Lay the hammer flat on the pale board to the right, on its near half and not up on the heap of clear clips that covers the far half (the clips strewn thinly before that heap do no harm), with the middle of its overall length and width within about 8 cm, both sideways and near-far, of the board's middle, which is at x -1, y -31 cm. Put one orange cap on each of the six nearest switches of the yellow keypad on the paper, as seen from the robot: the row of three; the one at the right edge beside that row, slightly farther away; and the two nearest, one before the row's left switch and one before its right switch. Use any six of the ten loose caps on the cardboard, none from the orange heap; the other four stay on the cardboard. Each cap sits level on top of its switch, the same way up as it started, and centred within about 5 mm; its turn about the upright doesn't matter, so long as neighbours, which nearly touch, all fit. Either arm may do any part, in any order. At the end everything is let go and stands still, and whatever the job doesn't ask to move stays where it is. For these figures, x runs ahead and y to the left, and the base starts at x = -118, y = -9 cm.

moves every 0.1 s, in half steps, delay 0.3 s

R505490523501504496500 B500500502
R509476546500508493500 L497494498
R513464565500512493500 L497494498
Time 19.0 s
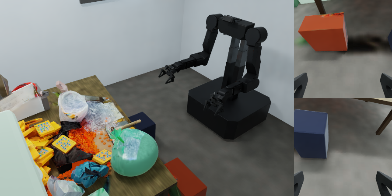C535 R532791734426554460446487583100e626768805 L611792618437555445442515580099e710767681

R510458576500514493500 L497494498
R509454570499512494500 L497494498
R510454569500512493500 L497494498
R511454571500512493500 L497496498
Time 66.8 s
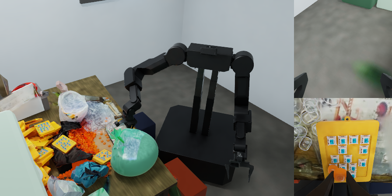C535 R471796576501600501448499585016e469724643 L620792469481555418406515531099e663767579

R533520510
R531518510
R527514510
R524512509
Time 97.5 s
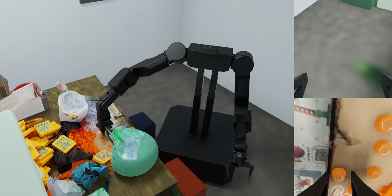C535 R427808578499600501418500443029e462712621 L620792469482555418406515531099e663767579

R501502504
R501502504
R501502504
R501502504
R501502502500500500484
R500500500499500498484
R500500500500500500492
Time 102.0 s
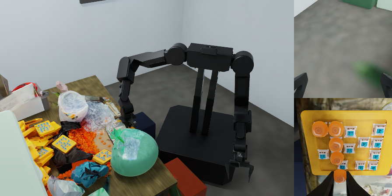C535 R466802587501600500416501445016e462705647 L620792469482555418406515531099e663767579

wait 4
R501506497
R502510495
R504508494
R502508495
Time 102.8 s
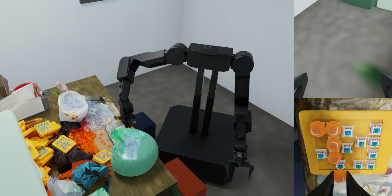C535 R465801587501600500416501445016e462705647 L620792469482555418406515531099e663767579

R501510496
R502508495
R504502494
R501498496
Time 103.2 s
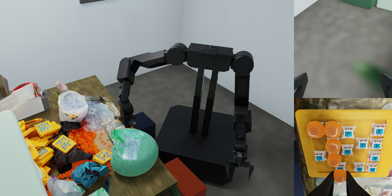C535 R465803587500600501416501445016e462706646 L620792469482555418406515531099e663767579

R501498496
hold
R502498495
R503494490
R503494490
R504496492
R505498496
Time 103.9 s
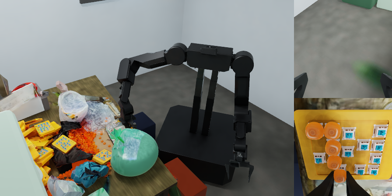C535 R465804587500600501416501446016e462707646 L620792469482555418406515531099e663767579

R505498496
R505498496
R505498496
R505498496
R503498497
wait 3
R500500500502502499514
R500500500502502499514
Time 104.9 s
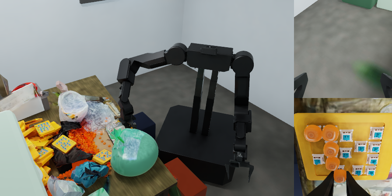C535 R465804586500600500416501446016e462707646 L620792469482555418406515531099e663767579

R499500498500500500509
hold
hold
hold
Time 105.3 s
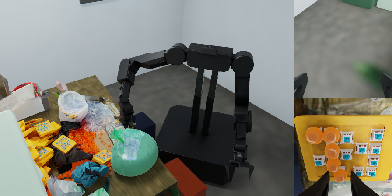C535 R466804586501600501416501446029e462707646 L620792469482555418406515531099e663767579

R495476498
R491452492
R471454472499514503500
R454464452497528503500
R450484441494536502500
R450502445496540501500
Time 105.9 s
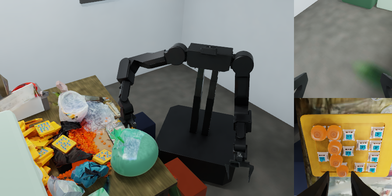C535 R465800586502600503415503448029e462707645 L620792469482555418406515531099e663767579

R453506449498540501500
R448502448498538501500
R448498446498538501500
R446500449498540501500
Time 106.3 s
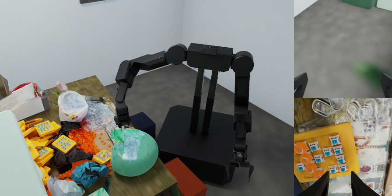C535 R457797575501600502405501469029e462710641 L620792469482555418406515531099e663767579

R451502449497540499500
R450504452499542498500
R452504453499540498500
R459504459499534498500
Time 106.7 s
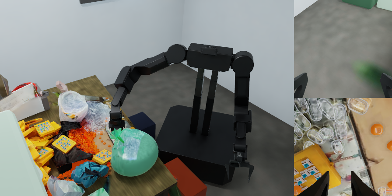C535 R447798564500600501400500497029e464717632 L620792469482555418406515531099e663767579

R468504473500526500500
R473510484500518500500
R478518491500510500500
R482520491500508500500
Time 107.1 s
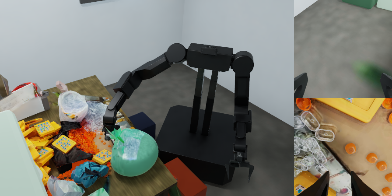C535 R441799555501600501402501517029e466720623 L620792469482555418406515531099e663767579

R485516494502508499500
R489514498503506501500
R489510499
R495514504
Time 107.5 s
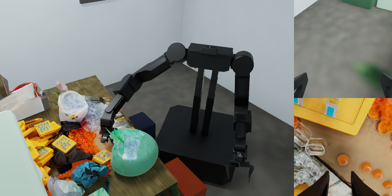C535 R438801552501600500403501524029e467722618 L620792469482555418406515531099e663767579

R495516504
R499518503e500496487
R499512503
R497504503
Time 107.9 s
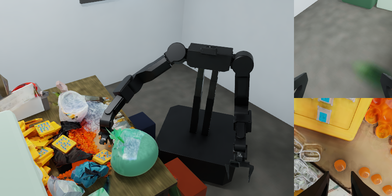C535 R436804552501600500403501526029e468722615 L620792469482555418406515531099e663767579

R493500504
R495500504
R497500503
hold
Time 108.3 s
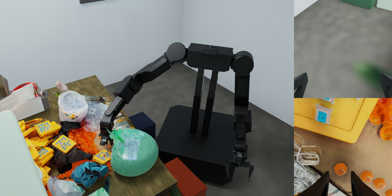C535 R437805552501600501403500525029e468722614 L620792469482555418406515531099e663767579

R497500503
R497500503
hold
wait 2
R500504500
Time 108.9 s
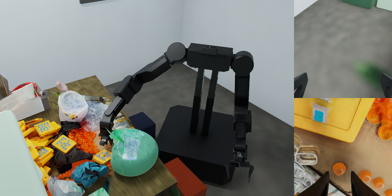C535 R436806552501600501403500526029e468722614 L620792469482555418406515531099e663767579

R502510499
R503514501
R506516498
R505510496
R503504497
R503500497
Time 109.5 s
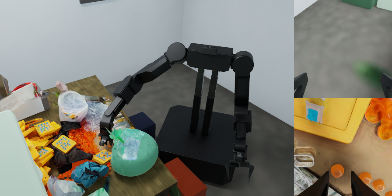C535 R436807553501600501404500527029e468722614 L620792469482555418406515531099e663767579

hold
hold
R503500497
R503500497
hold
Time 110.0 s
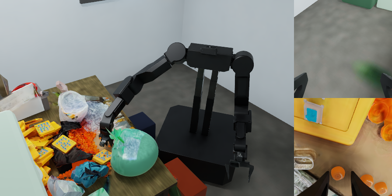C535 R436808553501600501404500527029e468723613 L620792469482555418406515531099e663767579

hold
hold
hold
R500500500500500500484
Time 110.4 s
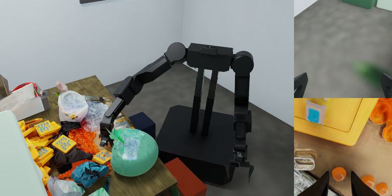C535 R436808552501600501404500527029e469723613 L620792469482555418406515531099e663767579

R500500500500500500484
R500500500500500500492
hold
hold
hold
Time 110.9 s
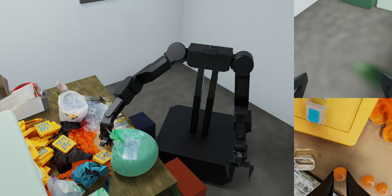C535 R436808552501600501404500527016e468723613 L620792469482555418406515531099e663767579

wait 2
R503472501
R503444503
R523442518496510499500
R535458545496524501500
R546482548499516498500
R557486536497514497500
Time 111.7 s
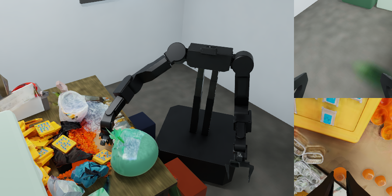C535 R438802551501600501404500529016e468722616 L620792469482555418406515531099e663767579

R555482536496524499500
R548484541498518501500
R552490546499518498500e496482550
R557486544497524497500e495480548
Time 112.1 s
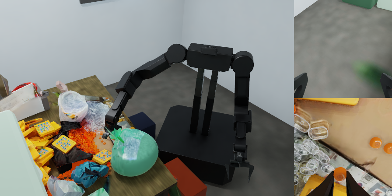C535 R446798561500600501413500549016e467722630 L620792469482555418406515531099e663767579

R543486546501516502500
R556494546501518497500
R558486546499524498500
R554488541497518499500
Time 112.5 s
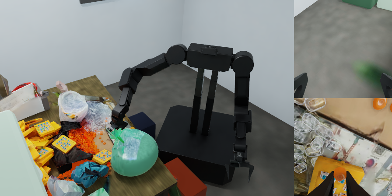C535 R454797568500600501422499562016e467721638 L620792469482555418406515531099e663767579

R550488542497518499500
R548486543499522498500
R550488540499518496500
R534492520497508497500
